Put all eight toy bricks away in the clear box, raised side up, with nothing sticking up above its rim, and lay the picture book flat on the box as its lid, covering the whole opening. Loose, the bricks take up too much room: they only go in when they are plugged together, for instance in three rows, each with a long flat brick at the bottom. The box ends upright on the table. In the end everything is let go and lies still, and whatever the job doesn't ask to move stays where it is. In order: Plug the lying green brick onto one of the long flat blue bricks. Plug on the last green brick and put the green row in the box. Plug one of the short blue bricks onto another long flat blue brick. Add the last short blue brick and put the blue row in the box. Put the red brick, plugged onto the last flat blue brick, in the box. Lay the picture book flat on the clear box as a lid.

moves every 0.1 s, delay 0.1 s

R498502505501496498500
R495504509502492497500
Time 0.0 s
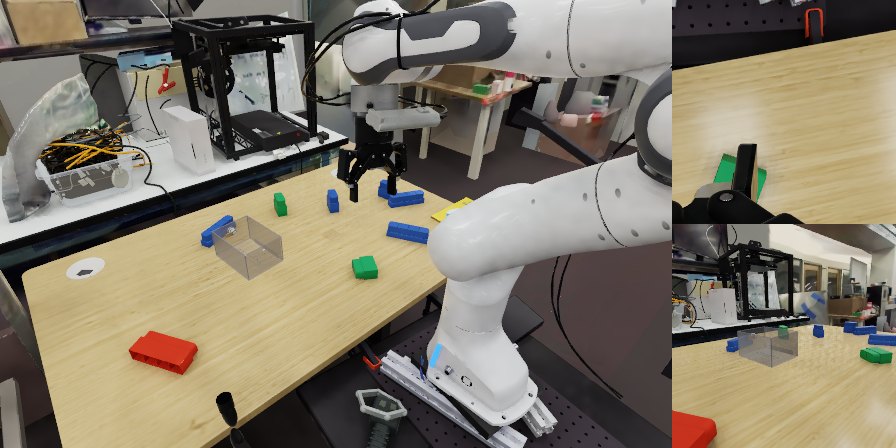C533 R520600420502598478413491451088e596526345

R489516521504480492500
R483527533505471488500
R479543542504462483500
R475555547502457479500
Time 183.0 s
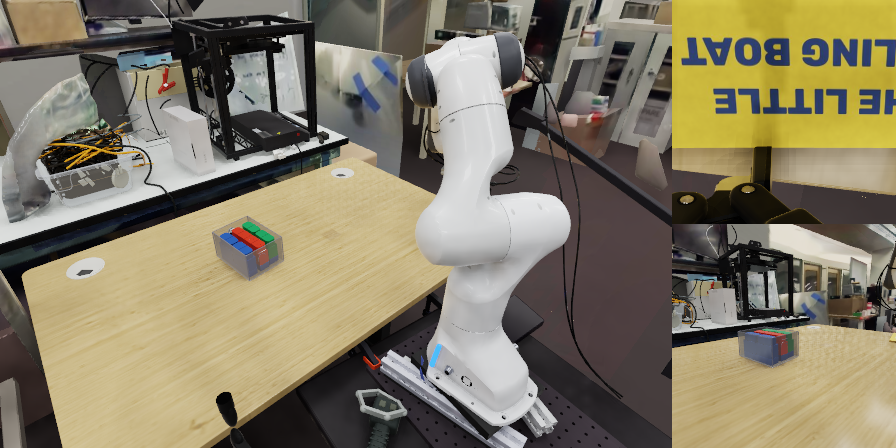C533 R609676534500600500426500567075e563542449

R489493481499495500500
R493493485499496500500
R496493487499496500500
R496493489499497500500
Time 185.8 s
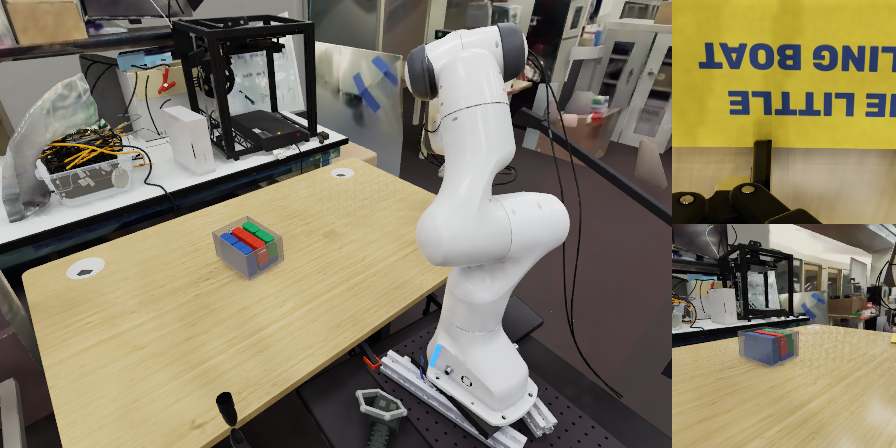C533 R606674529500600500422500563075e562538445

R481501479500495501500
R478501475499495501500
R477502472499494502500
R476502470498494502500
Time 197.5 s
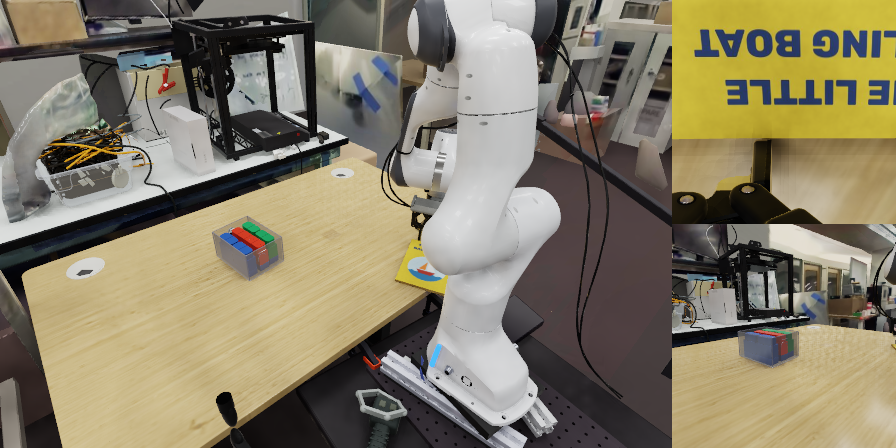C533 R574674486500600500409500542075e558518418

R502462506499510504500
R500450503496523510492
R498443499495535514492
R494447486492544518489
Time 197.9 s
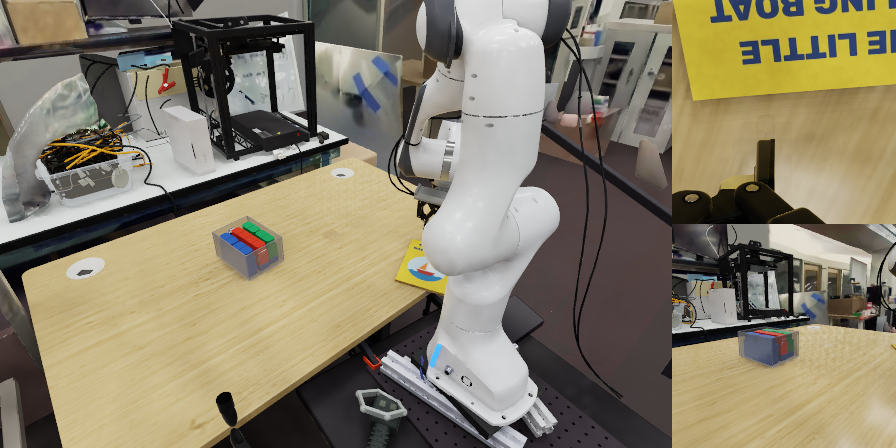C533 R577667489498600499416499554070e561516414

R491455475489550519494
R486466459486553519491
R481474449483554520495
R475482435480554519492
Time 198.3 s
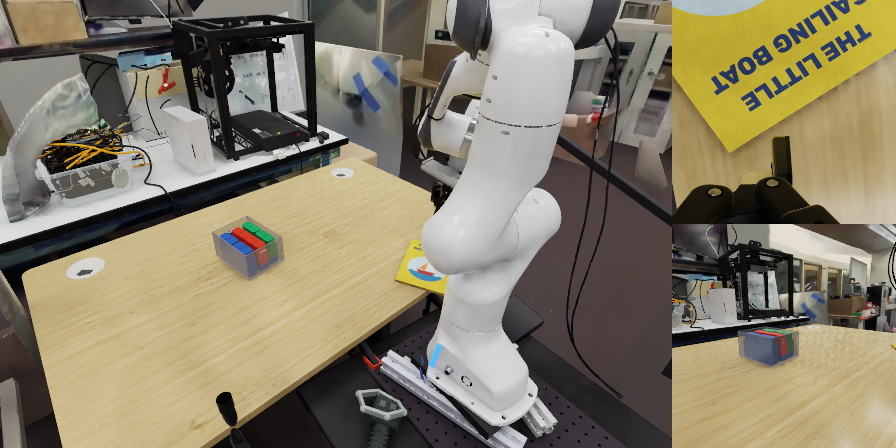C533 R579656483481598494452496588058e570512403

R472487426478554519500
R470491419476553519492
R468493415474552519500
R470496416472551518500
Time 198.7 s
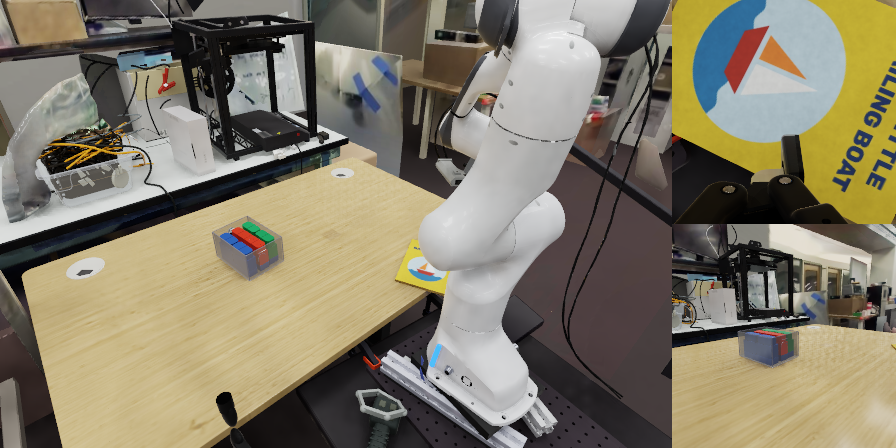C533 R576654464462592488504515599049e576510391

R473498419471550518500
R479501429469549517500
R486504438467547517500
R497507457465545516500
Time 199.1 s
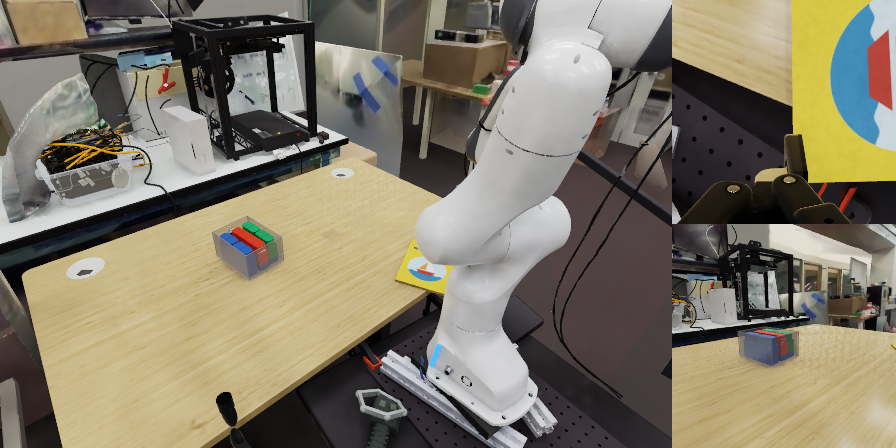C533 R572656440442580486545546577048e579510382

R507511471462543516500
R517516487463537514500
R526521499464530513500
R524521504471520510500
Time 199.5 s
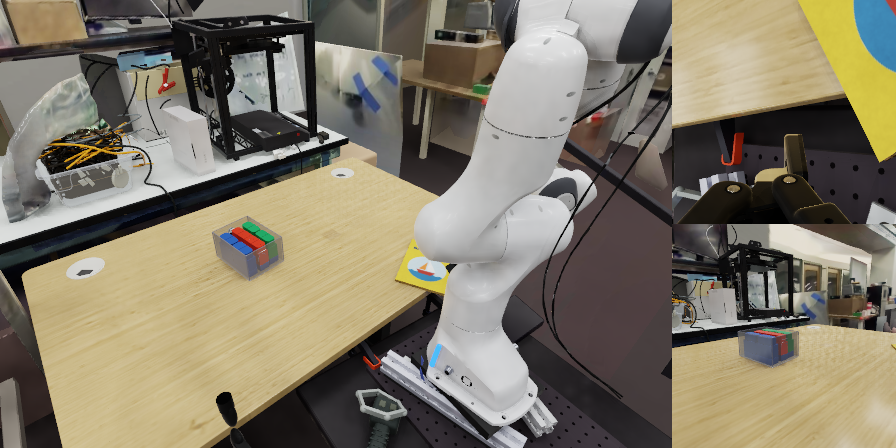C533 R574658432425566493560572534048e580512393

R519520505477512507500
R509514503485506505500
R501507503491503504500
R497500504496502504500
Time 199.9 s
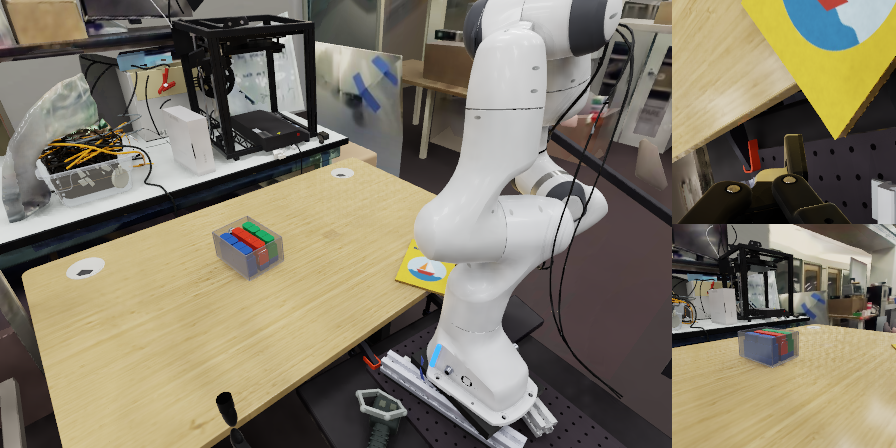C533 R580664433421560490560580510048e578518418

R495496505498502504500
R494494506499502503500
R494494506500502503500
R495496504500502503500
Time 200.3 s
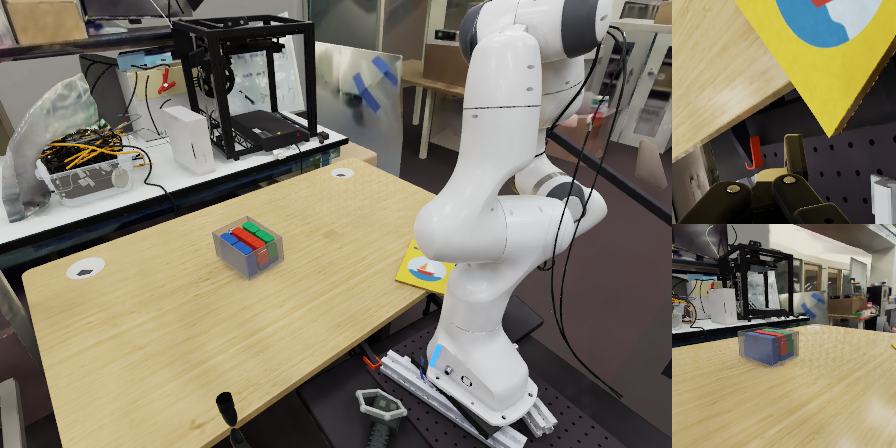C533 R580665433420559489559581508048e578520422

R496497503
R498498501
hold
hold
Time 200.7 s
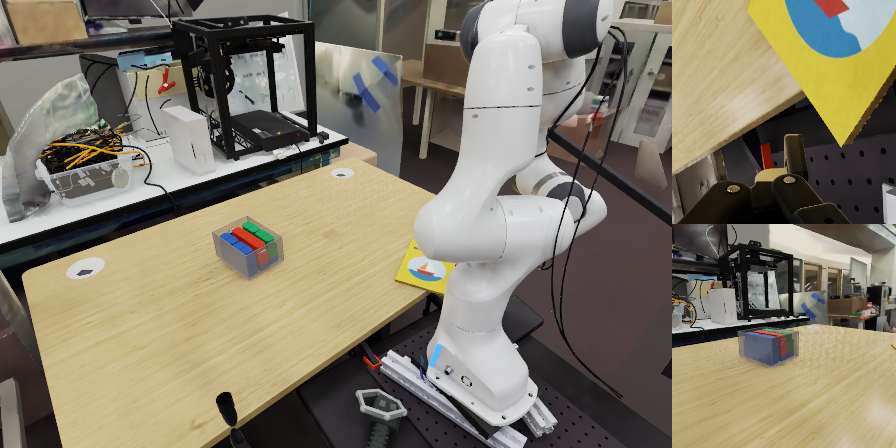C533 R579664434419557490557582507048e579520422

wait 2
R499503500
R499506500
R497513499500501499500
R496519497
R496524496
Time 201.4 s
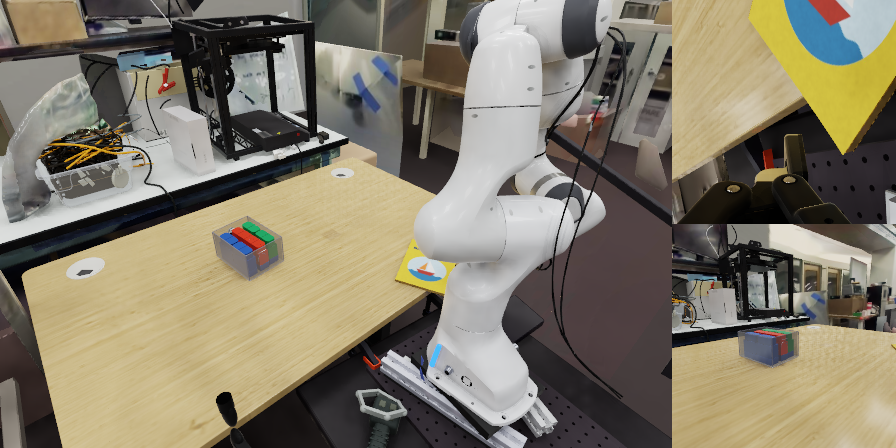C533 R578664435418557491556582506048e579521423

R496528494500500499500
R498528493
R499526493501498498500
R502521493502498497500
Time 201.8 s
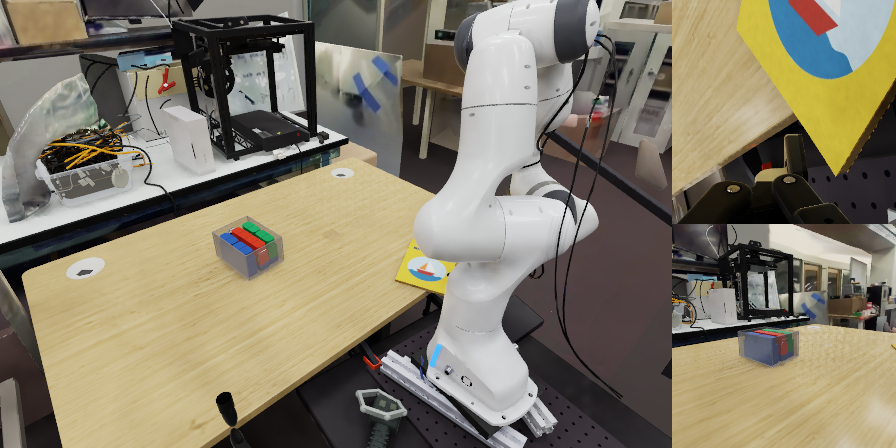C533 R575669435417555492555583503048e579524429

R503517495502497497500
R504512496502498497500
R505509496502498497500
R505508496503498497500
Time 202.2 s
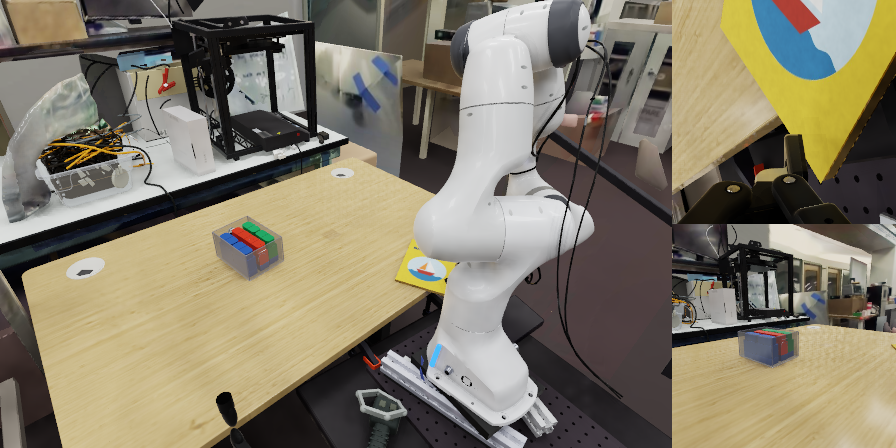C533 R574672434417555491555583503048e578527433

R505507496503498497500
R505507496503498497500
R503506496502498498500
R499504496
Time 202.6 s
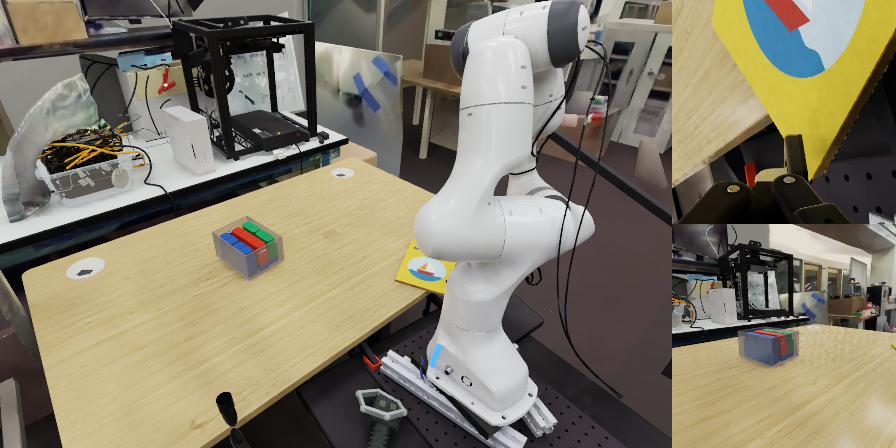C533 R575673434418557492557582505048e578527433

R495502497
R489501497
R484500497
R480499496
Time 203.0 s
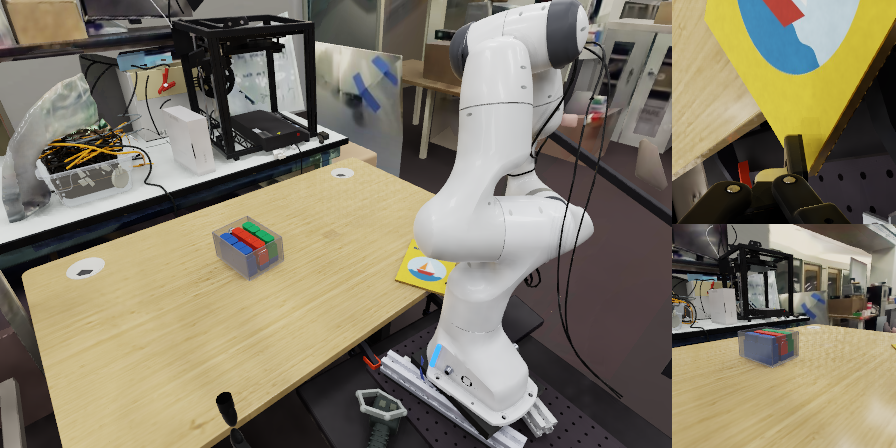C533 R575674433418557491557582506048e578528434

R477498496
R477497497
R477495498
R481494500
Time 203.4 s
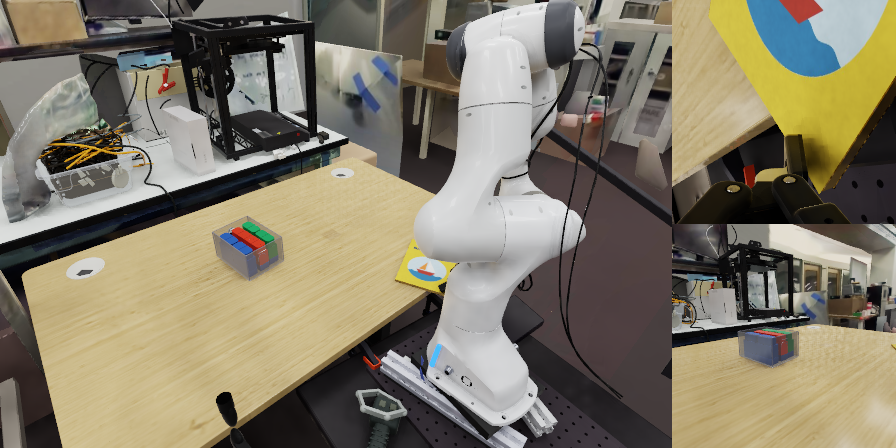C533 R570676432418557491557582505048e577528434

R485493501
R489493501
R492493502
R493493502
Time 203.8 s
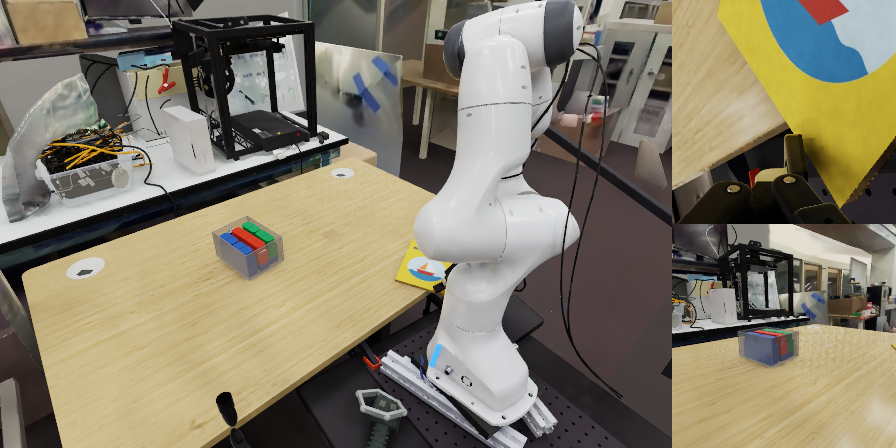C533 R567676432418557490557582505048e576527433

R494494502
R494492502500501501460
R495491501500501502460
R497488501499501505460
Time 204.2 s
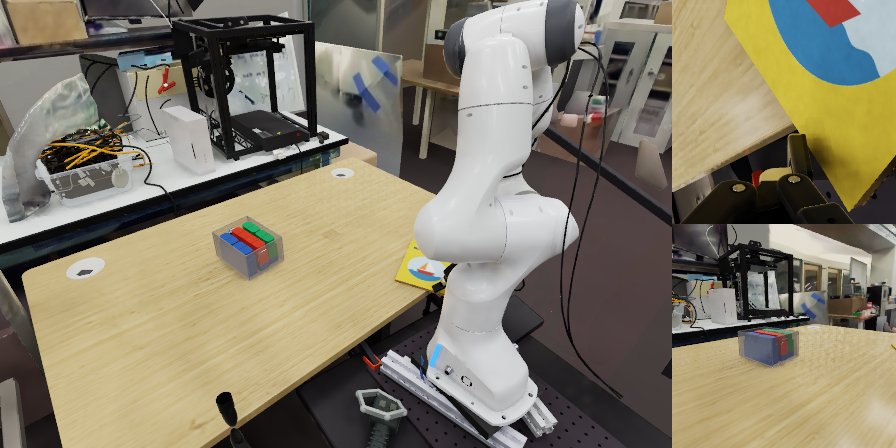C533 R566675432418557491557582506040e576526432

R498485501499501508465
R500482500498501510473
R504482499497500511480
R507481500497500512481
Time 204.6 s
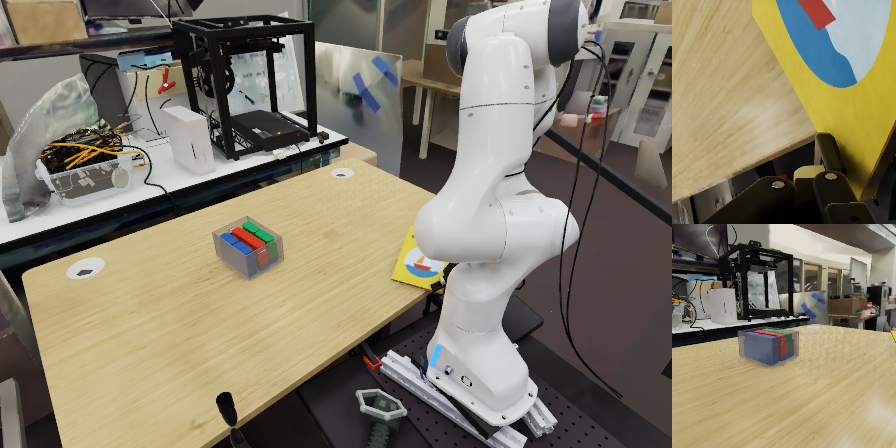C533 R564671432415551492551586506018e576525431

R508482500497500513483
R509483499496499512486
R511483498496499511488
R507479498496497507490
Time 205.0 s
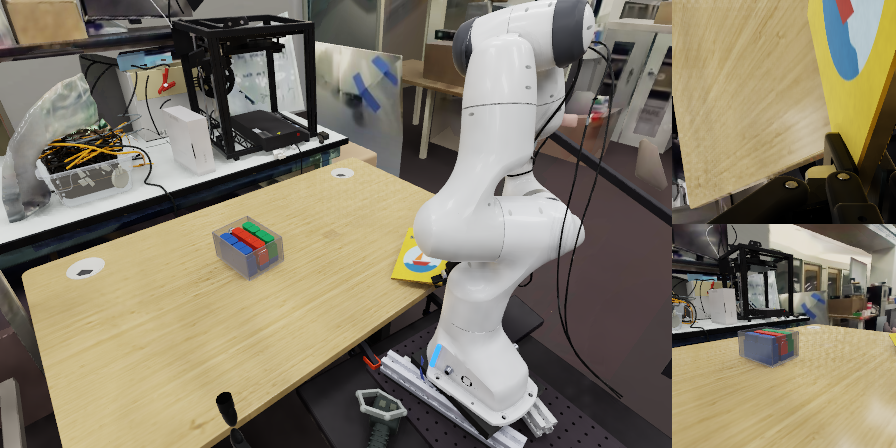C533 R563665433409541493540591506010e579526431

R503472499496496505491
R484460504497490501491
R467450510498485498491
R445447517498478495492
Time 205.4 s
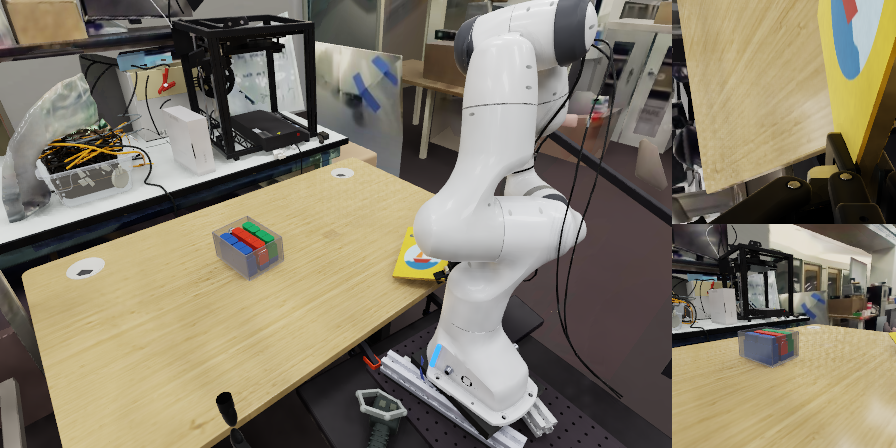C533 R562660433409539487538592506009e578524428

R429450519499474493492
R422458518499471492492
R421465515498469492492
R424473514496469494492
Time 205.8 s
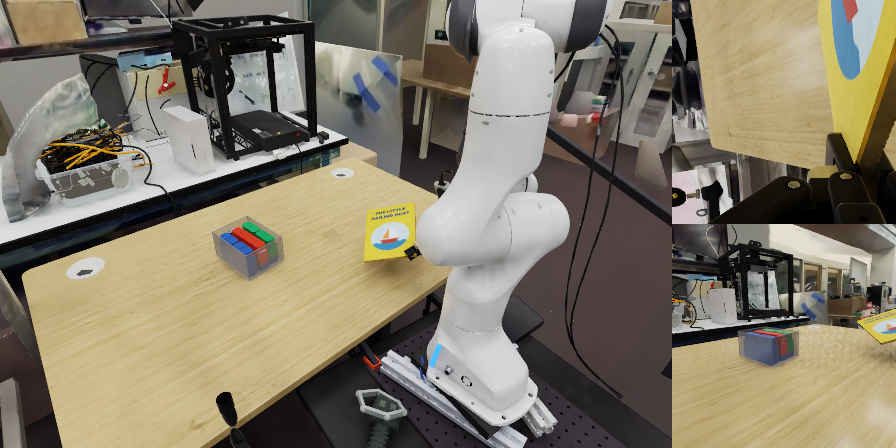C533 R542648440417543465540590516009e570515413

R428479517494469496492
R429483522492469499492
R428485524489470502492
R427490526485470504492
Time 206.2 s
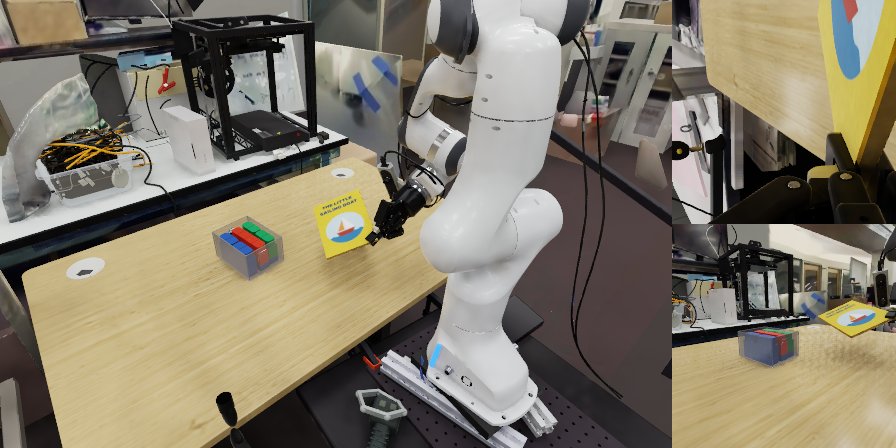C533 R519641444434546441537589528009e561515411

R427495527483470506492
R427501529481471508492
R427504530479472509492
R429509531477473510492
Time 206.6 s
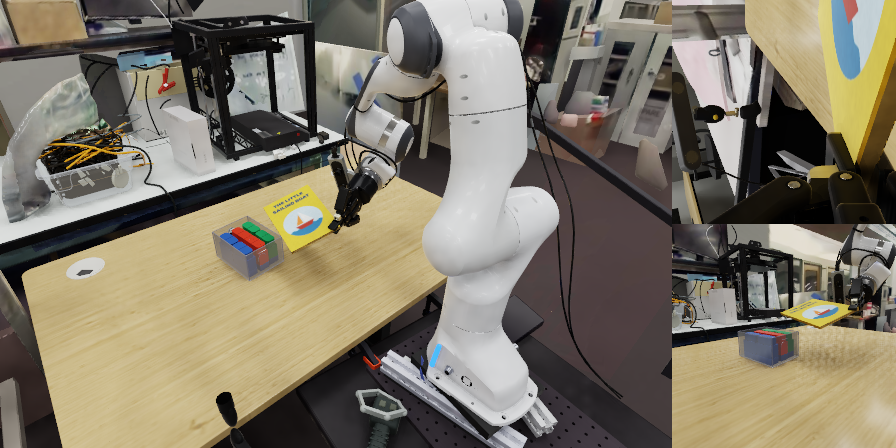C533 R496636449451535420523593528009e547524425

R430513531476474511492
R441519529478478511492
R451524527480482509492
R470523522484487506492
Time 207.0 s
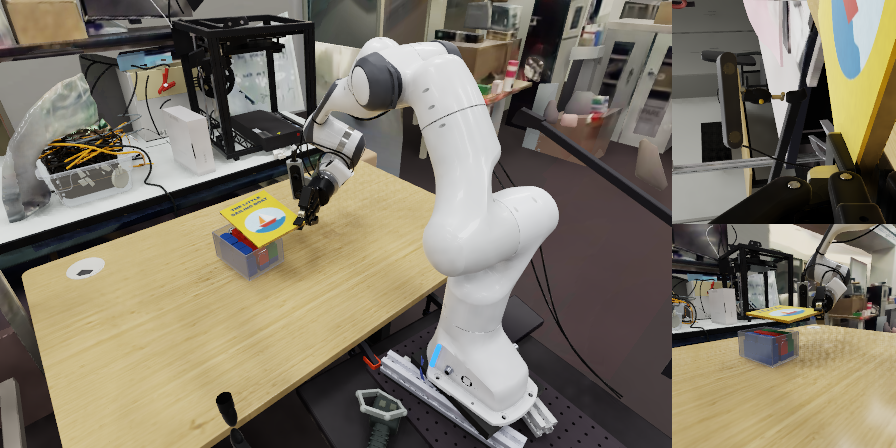C533 R474639455467516407507599515009e534545442

R484518518488491504492
R496509514491494502492
R502501511493496500492
R504496508494497499492
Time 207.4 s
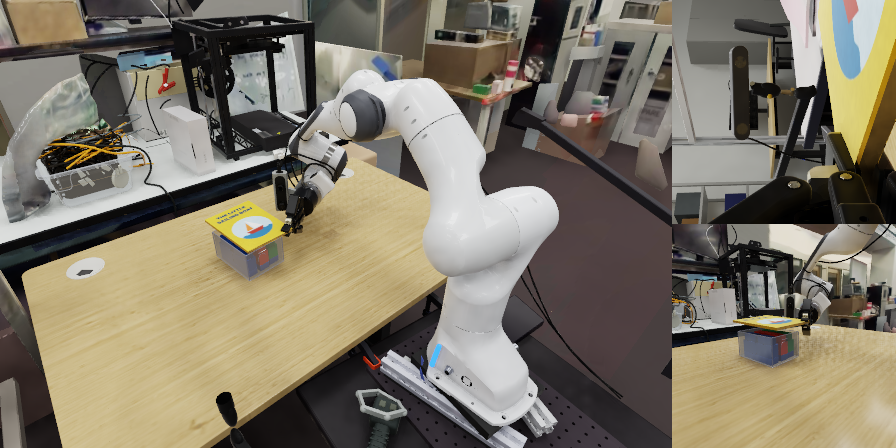C533 R467645458474508404501600508009e529562450

R504494506495497499492
R504495503495498499492
R504496502495498499492
R504499501495498499492
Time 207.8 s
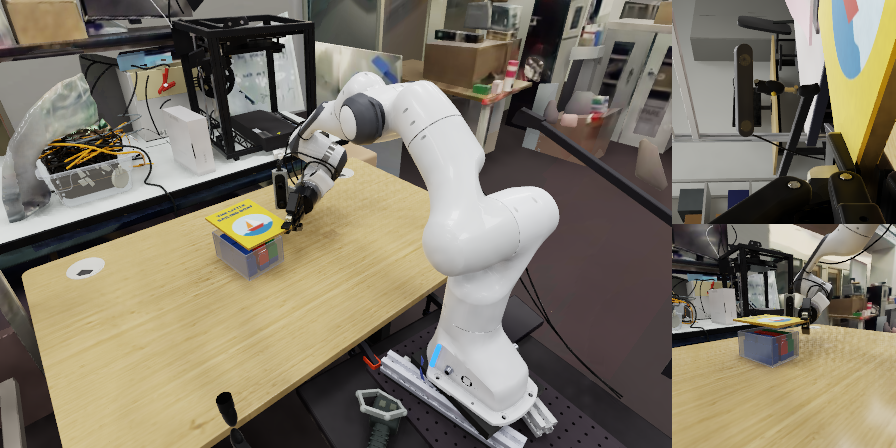C533 R468644459475506403501600506009e529564451

R503501501496499499492
R501501501
hold
hold
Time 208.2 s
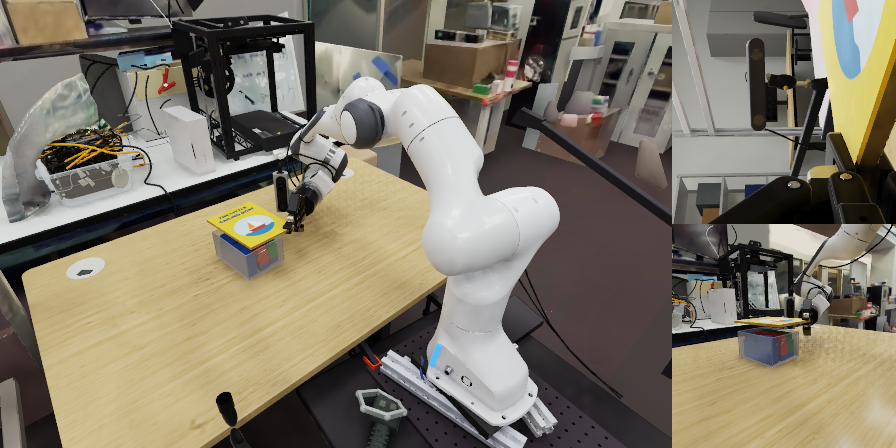C533 R469644460476503403502600502009e530566452

R499498500
R499498499
hold
R500499498
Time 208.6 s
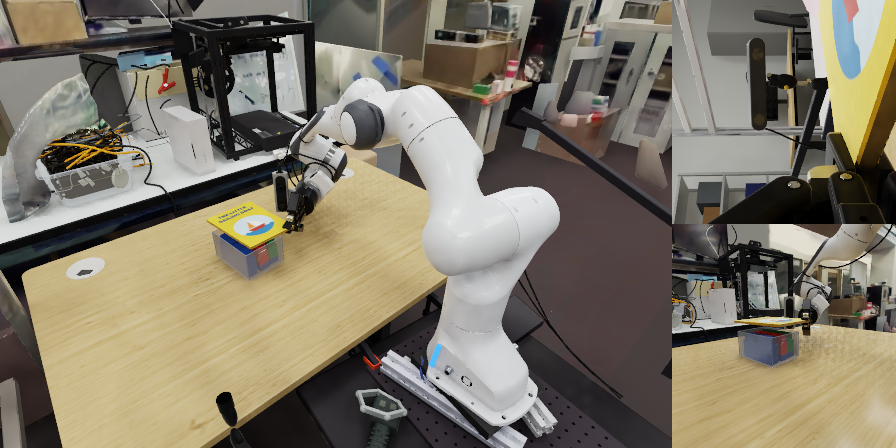C533 R468644460476503403502600502009e530567452

hold
hold
R500499498
R500499498
R501499498
R501499498
R501499498
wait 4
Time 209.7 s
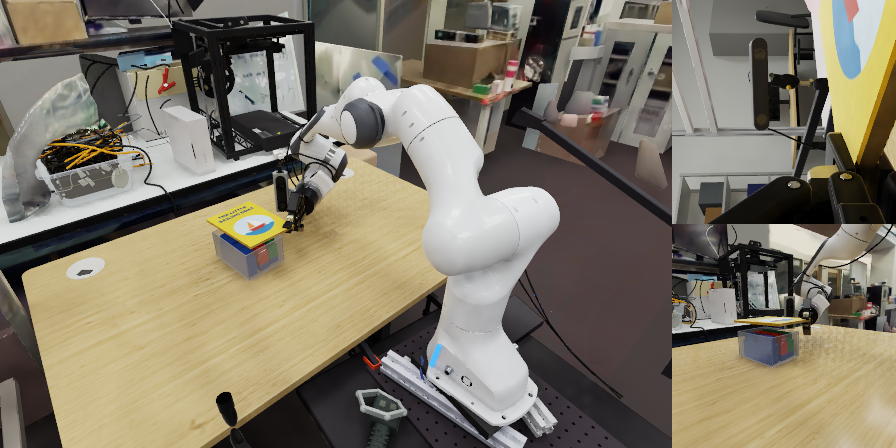C533 R469644459476502403502600502009e530566452

R500502501
R499502501
R499503501
R499504500
R499505499
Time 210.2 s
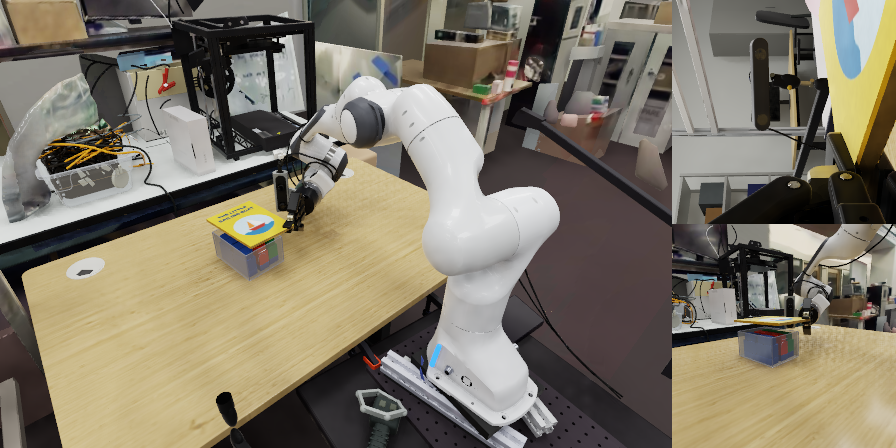C533 R469643459476502403502600502009e530566452

R499506496500501501492
R499507495
R499507495
R499506495
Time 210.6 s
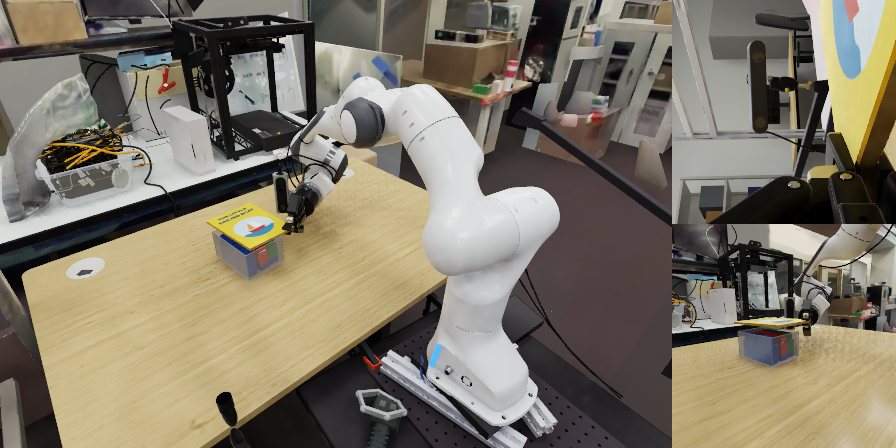C533 R468645459475502403503600502009e530566452

R499505496500501502492
R499504497
R499503498
R500502499
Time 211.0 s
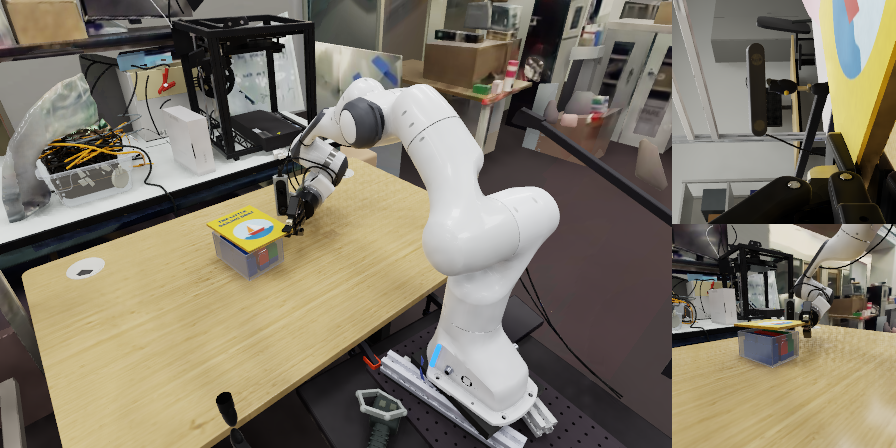C533 R468646457475502403503600501009e529566452

hold
R500502500
R500503500
R500506500
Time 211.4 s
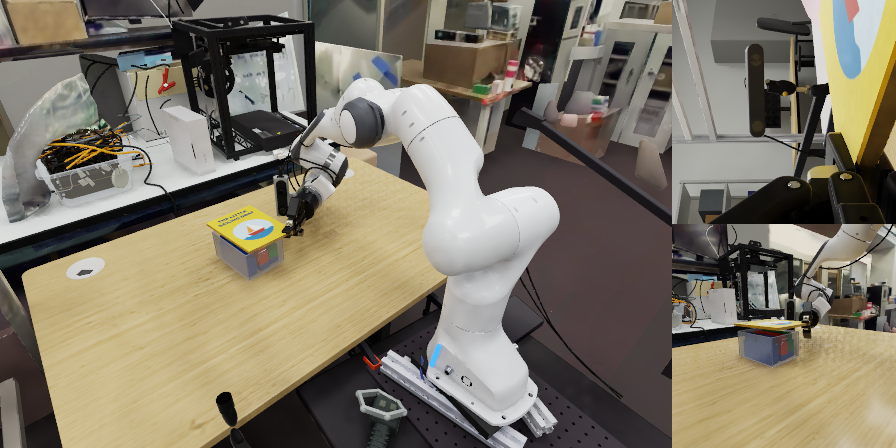C533 R468646457474502403501600501009e529566452

R500509500
R500508500
R500510500
R500512500
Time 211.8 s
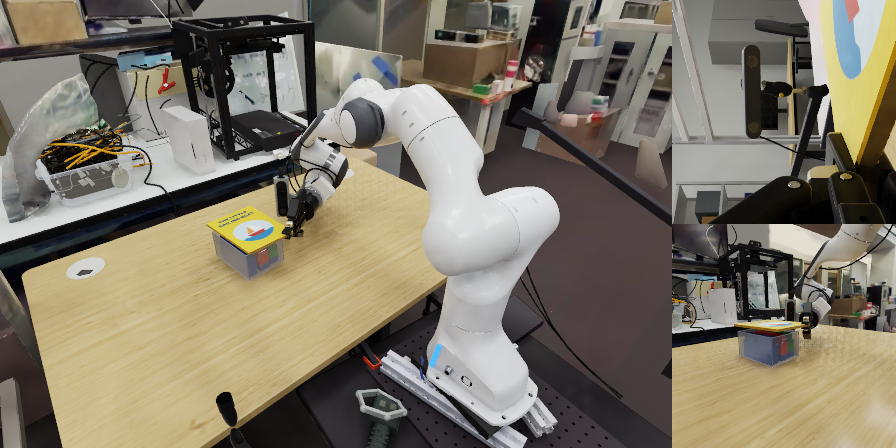C533 R468647457474502404501600502009e529566452

R500512500
R501512501
R501512501
R501511502
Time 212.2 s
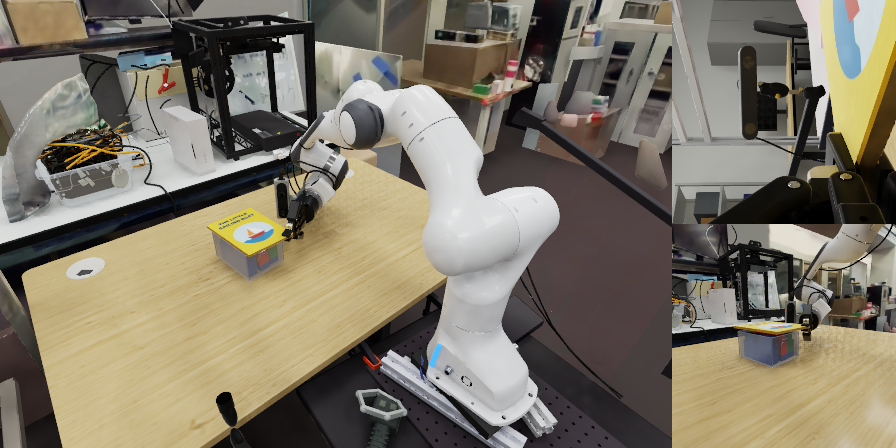C533 R468649457473502404501600502009e529567452

R500510502
R500508502
R500507503
R500507503
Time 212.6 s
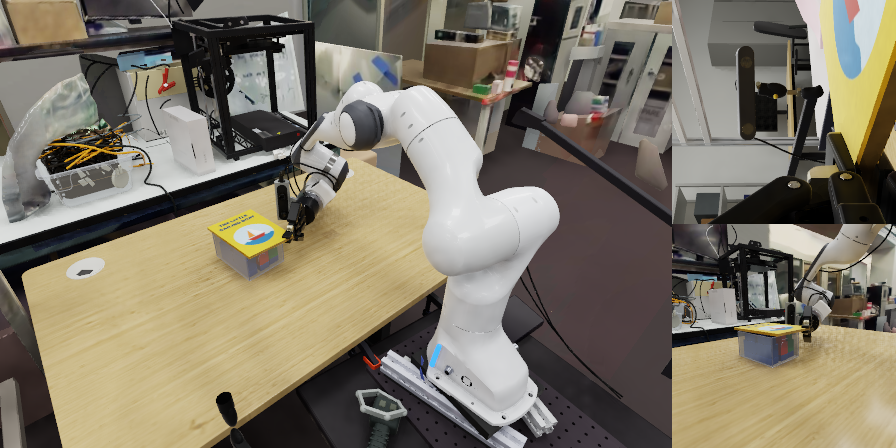C533 R468650457473502404501600502009e529567452

R500507503
R500506503
R500505503
R500503502
hold
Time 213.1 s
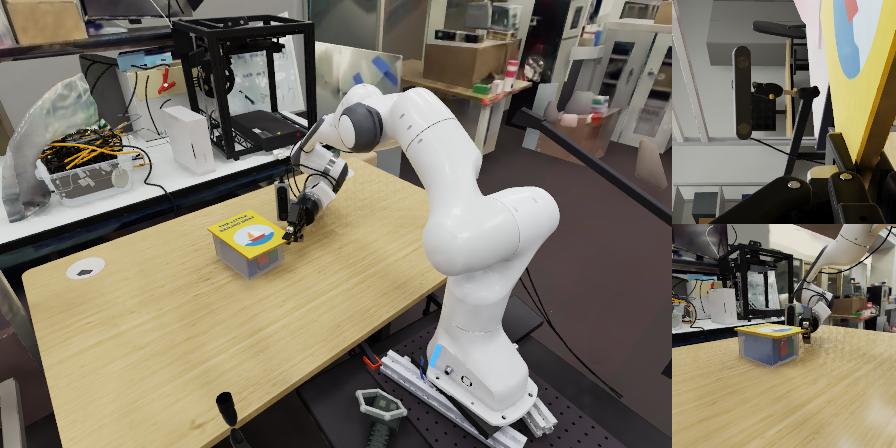C533 R468651457473502404500600502009e529569452

R501501501500499500526
R501501500500500499526
R501501500500500499524
R502500499500500499515
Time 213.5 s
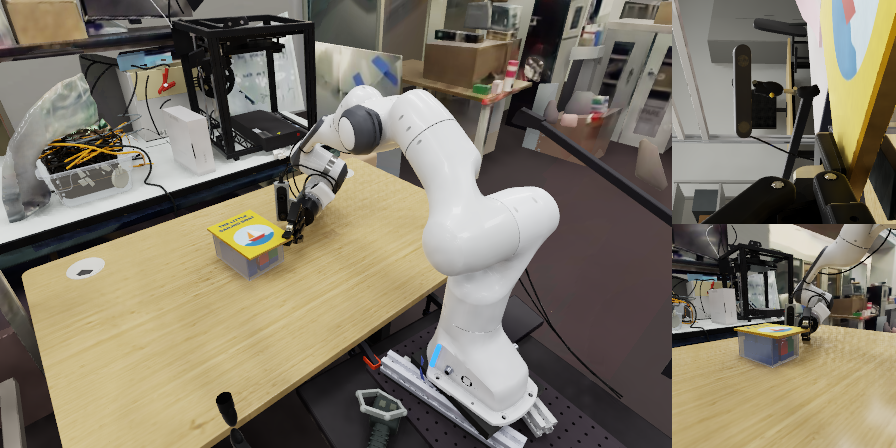C533 R468652457474502403500600502024e529570453

R501499499500500499506
R501498500
R501498500
R501498500
R501498500
R501498500
R501498500
R501498500
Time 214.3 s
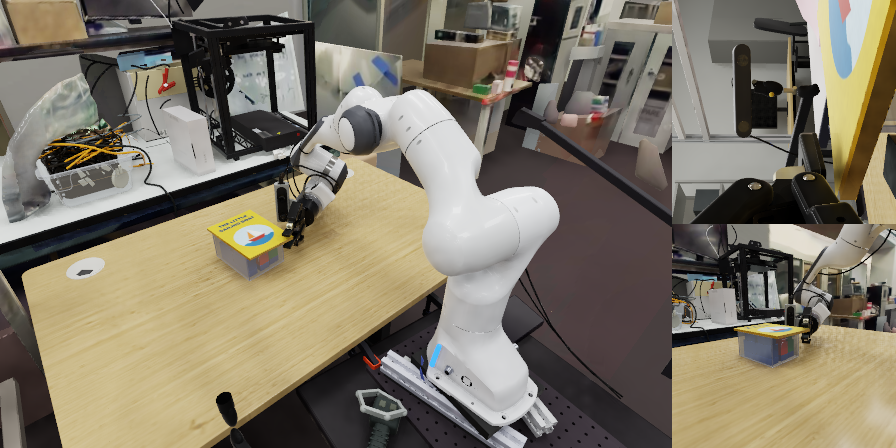C533 R468652457474502403500600502034e529570453

R502498503
R503498507
R505498516
R507498524
R509491531
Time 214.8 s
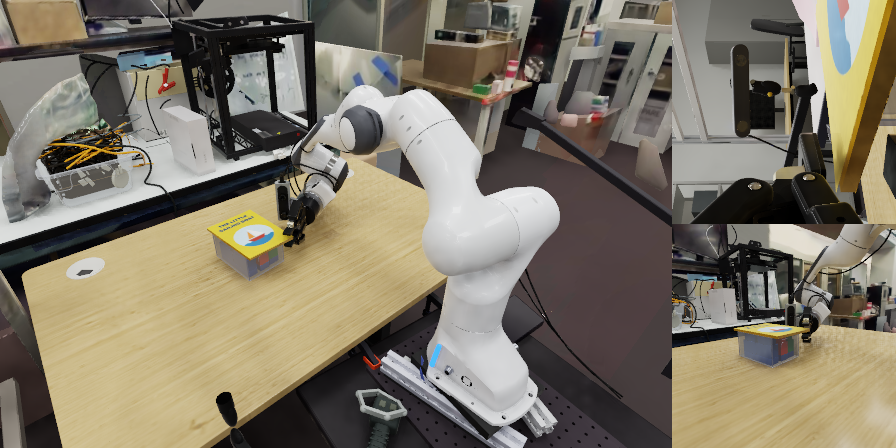C533 R469651459474503404501600503034e530570453

R510486534
R509474534
R508464532
R505466526
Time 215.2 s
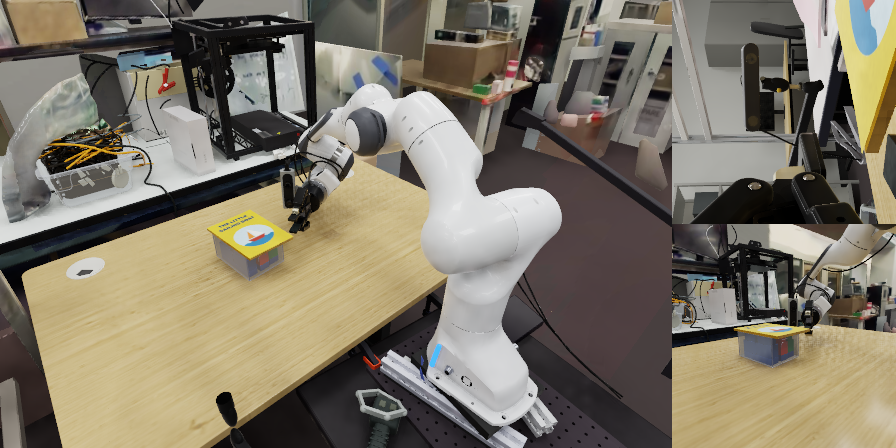C533 R472645469473503404502600503034e533572455

R502470519
R499482511
R497490505498500502500
R496495501497500502500
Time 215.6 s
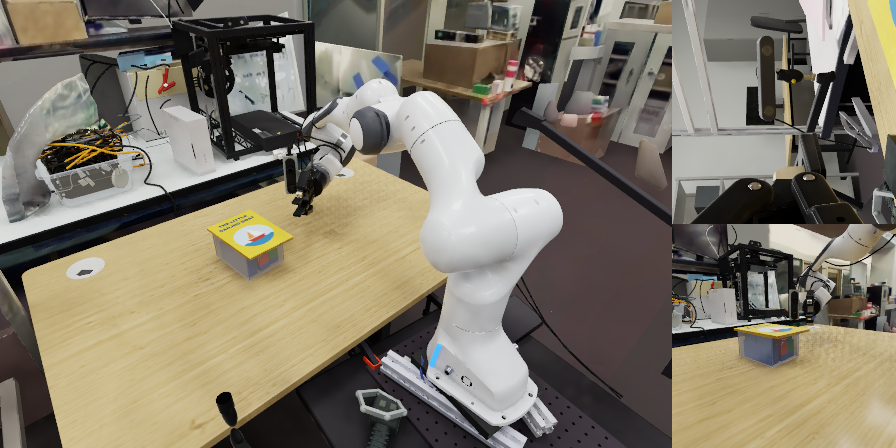C533 R474637475474505403502600504034e535572456

R496497500497500502500
R495498500497501502500
R495498500497501502500
R496499500497501502500
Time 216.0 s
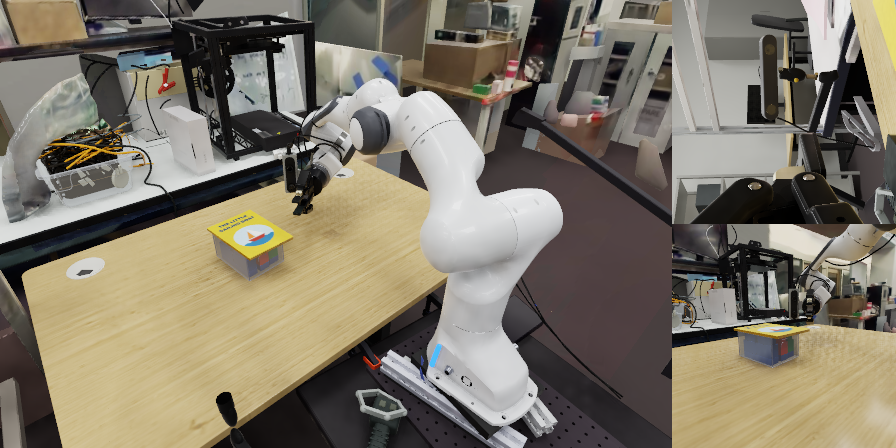C533 R473636475475504403502600504034e535572456

R497500501
hold
hold
hold
